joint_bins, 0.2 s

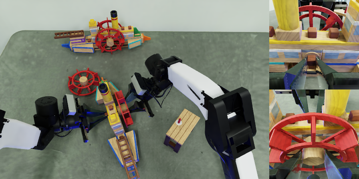R joints 26 135 113 -59 -53 -80, 382 25 74, -28 75 -60, 94 33 -3, 31. L joints -8 110 37 45 59 25, 356 99 67, 32 -92 -24, -94 -33 2, 13. Camera 5 -8 708, 58 0 -81, 1 -100 0

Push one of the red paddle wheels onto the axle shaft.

128 128 127 128 128 128 0 128 128 128 128 128 128 0
